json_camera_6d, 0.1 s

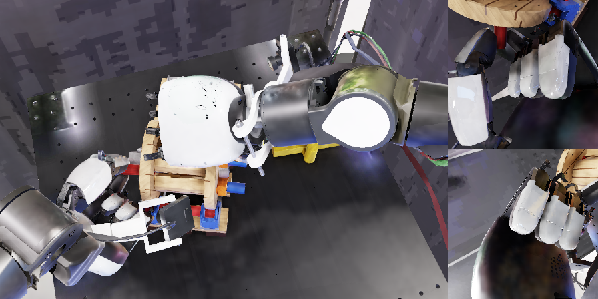R -13 -4 652, 0 49 87, 100 9 -5, 11, tips 33 88 69, 33 51 73, 25 75 6, 39 75 -6, 52 74 -22. L -131 25 674, 4 -73 68, -3 68 74, 11, tips 23 -86 66, 22 -48 68, 23 -72 9, 39 -70 -3, 56 -67 -12. Camera 698, 0 -49 -87
{"right": {"position": [-0.013, -0.004, 0.652], "rotation": [0.099, -0.869, 0.484, 0.995, 0.088, -0.046], "gripper": 0.011, "thumb": [0.033, 0.088, 0.069], "index": [0.033, 0.051, 0.073], "middle": [0.025, 0.075, 0.006], "ring": [0.039, 0.075, -0.006], "little": [0.052, 0.074, -0.022]}, "left": {"position": [-0.131, 0.025, 0.674], "rotation": [0.999, 0.050, -0.011, -0.026, 0.677, 0.735], "gripper": 0.011, "thumb": [0.023, -0.086, 0.066], "index": [0.022, -0.048, 0.068], "middle": [0.023, -0.072, 0.009], "ring": [0.039, -0.070, -0.003], "little": [0.056, -0.067, -0.012]}}

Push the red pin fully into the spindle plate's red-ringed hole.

{"right": {"position": [-0.015, -0.001, 0.651], "rotation": [0.097, -0.867, 0.489, 0.995, 0.085, -0.046], "gripper": 0.000, "thumb": [0.033, 0.088, 0.069], "index": [0.033, 0.051, 0.074], "middle": [0.025, 0.075, 0.006], "ring": [0.039, 0.075, -0.006], "little": [0.052, 0.074, -0.022]}, "left": {"position": [-0.131, 0.025, 0.674], "rotation": [0.999, 0.050, -0.011, -0.026, 0.676, 0.736], "gripper": 0.000, "thumb": [0.023, -0.086, 0.066], "index": [0.022, -0.047, 0.068], "middle": [0.023, -0.072, 0.009], "ring": [0.039, -0.070, -0.003], "little": [0.056, -0.067, -0.012]}}
